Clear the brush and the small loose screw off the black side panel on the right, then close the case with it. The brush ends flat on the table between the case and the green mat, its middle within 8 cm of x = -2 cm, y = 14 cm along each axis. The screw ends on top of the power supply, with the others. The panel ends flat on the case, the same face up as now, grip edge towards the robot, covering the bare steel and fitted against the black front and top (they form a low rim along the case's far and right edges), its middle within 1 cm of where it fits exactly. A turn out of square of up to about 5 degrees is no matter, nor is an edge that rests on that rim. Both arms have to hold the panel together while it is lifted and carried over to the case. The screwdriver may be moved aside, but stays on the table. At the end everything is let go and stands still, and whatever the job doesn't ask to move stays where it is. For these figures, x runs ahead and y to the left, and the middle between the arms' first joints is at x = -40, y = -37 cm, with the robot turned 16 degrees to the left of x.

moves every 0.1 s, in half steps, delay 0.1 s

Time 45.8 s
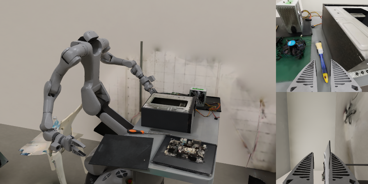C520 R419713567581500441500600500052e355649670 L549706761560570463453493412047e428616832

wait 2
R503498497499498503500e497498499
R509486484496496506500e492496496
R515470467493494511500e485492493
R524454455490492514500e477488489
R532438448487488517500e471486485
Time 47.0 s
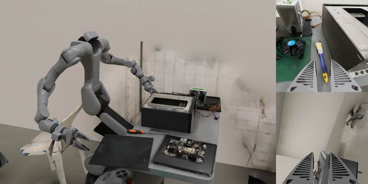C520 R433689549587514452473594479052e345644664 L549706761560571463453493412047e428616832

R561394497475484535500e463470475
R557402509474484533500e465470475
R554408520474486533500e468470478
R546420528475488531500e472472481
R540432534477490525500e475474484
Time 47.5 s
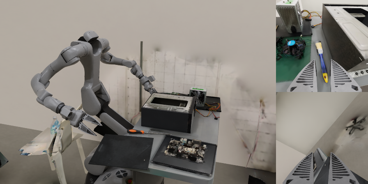C520 R447664548585530457450574455052e337637658 L549706761560571463453493412047e428616832

R531448531480492522500e480478486
R522460526485494516500e485484488
R513478519491496510500e492490495
R505492509e495496498
hold
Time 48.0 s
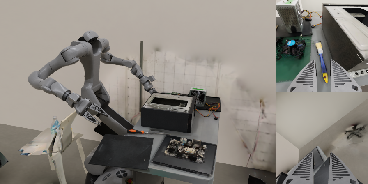C520 R453653554582536456443559443052e333633656 L549706761560571463453493412047e428616832

hold
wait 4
R502516499501500502500e507508502
R510560498505504509500e526528501
R528616500508506516500e556556501
R551652507508506523500e585576500
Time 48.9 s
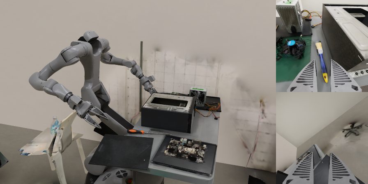C520 R454663554579542456439557445052e337637655 L549706761560571463453493412047e428616832

R577668518508504529500e614586496
R603662530504500535500e637586494
R625638537497496537500e652576491
R637596535489494538500e659560491
R637550526481492535500e656542489
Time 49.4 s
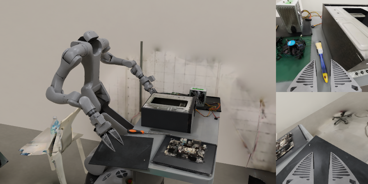C520 R475706562560567457423534446052e366655655 L549706761560571463453493412047e428616832

R628504512473490531500e644526492
R611474502471492526500e624512490
R588458495475494518500e597504492
R556464494484498510500e562500494
R526482497494500502500e528498496
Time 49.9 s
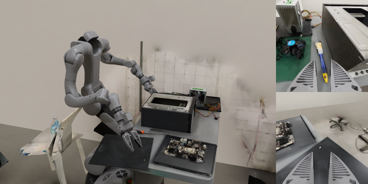C520 R499706565545570445422501438052e395660654 L549706761560571463453493412047e428616832

R510494498
R504498500
R504498500
R504498500
R504498500
R504498500
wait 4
R506506493500500500495
R510512488500500500495
R513512483500500500491
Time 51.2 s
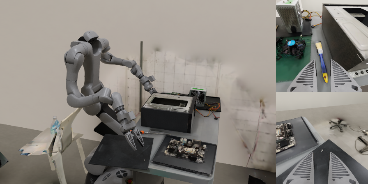C520 R502706564545570444422500437048e398660653 L549706761560571463453493412047e428616832

R513512483500500500491
R513512483500500500491
R513512483498500501491
R508506486498500501494
R507506489e511500502
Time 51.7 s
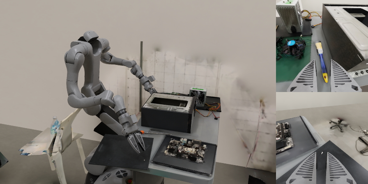C520 R505710561545570444422500437030e400660650 L549706761560571463453493412047e428616832

R508508486e513498501
R507510489
R504508488
R503506486
R504506488
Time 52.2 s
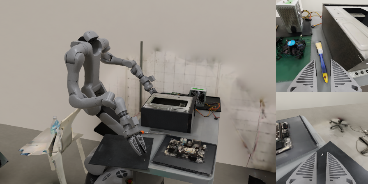C520 R507712558545570444422500437029e402660649 L549706761560571463453493412047e428616832

R505504490
R505504492
R505504492
R504504494
R504504494
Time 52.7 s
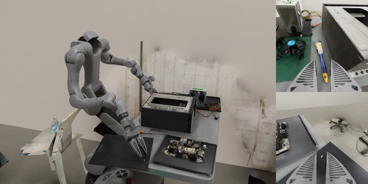C520 R508713557545570444422500437029e403659648 L549706761560571463453493412047e428616832

R504504494
R502502493
R502502495
R502502495
R502502495
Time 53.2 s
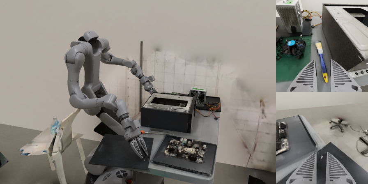C520 R509715556545570444422500437029e404659647 L549706761560571463453493412047e428616832

R500502496
R500502496
R500502496
R502502495
R503504497
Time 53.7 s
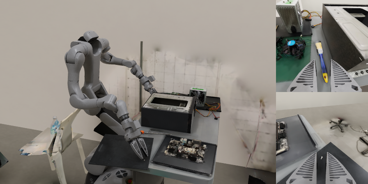C520 R510715555545570444422500437029e404659647 L549706761560571463453493412047e428616832

R502502495
R500502496
R500502496
R500502496
hold
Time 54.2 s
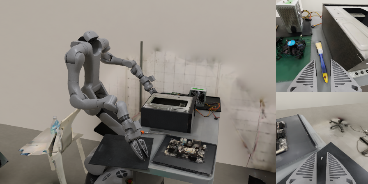C520 R510716554545570444422500437029e405659647 L549706761560571463453493412047e428616832

hold
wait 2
R500502500500500500495
R500504500500500500495
R500506500500500500494
R500506500500500500495
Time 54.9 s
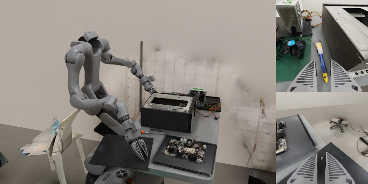C520 R510717554545570444422500437023e405659646 L549706761560571463453493412047e428616832

R498506501
R498506501
R496508501
R496508501
R496508500
